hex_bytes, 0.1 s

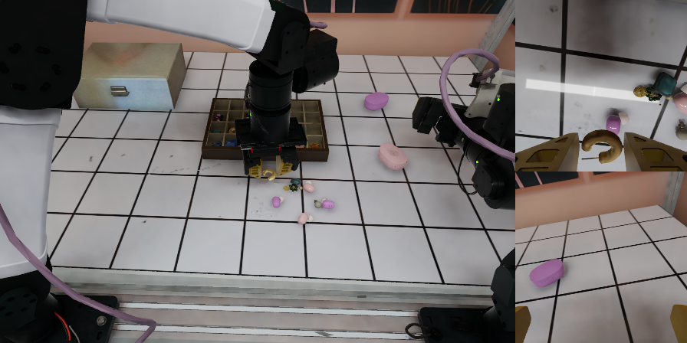R 358 367 501, 14 23 96, 98 11 -17, 93. L 17 405 390, 0 100 0, 99 0 12, 24. Camera 468, 0 72 69, 100 1 0

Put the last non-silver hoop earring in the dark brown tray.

8008008008008008000007F97FB80C8087FB7FFC14
